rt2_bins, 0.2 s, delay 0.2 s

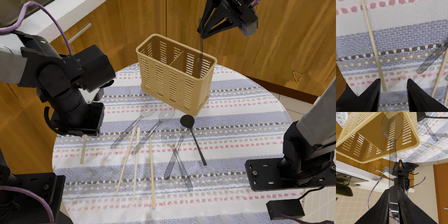R 239 -127 250, -15 66 -73, -94 -32 -9, 11. L 127 148 57, 9 -3 -100, -16 -99 1, 34. Camera -191 -21 553, 59 -4 -80, -7 -100 0

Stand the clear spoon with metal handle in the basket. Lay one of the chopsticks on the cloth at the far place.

0 134 120 108 139 140 128 255 129 118 118 128 128 105 158
